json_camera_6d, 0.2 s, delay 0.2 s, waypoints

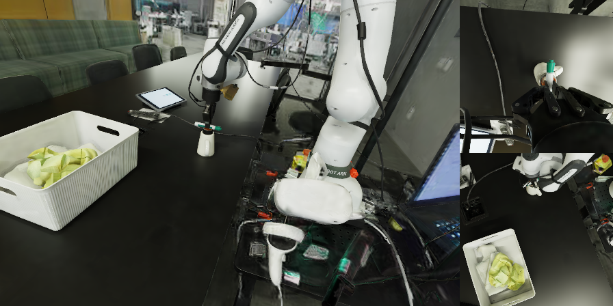R -96 -124 995, -14 84 53, -19 50 -85, 17. Camera 575, 14 -84 -53
{"arm": {"position": [-0.096, -0.124, 0.995], "rotation": [0.971, 0.219, -0.093, -0.194, 0.498, -0.845], "gripper": 0.017}}

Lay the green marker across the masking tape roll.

{"arm": {"position": [-0.096, -0.124, 0.995], "rotation": [0.973, 0.210, -0.095, -0.191, 0.499, -0.846], "gripper": 0.058}}
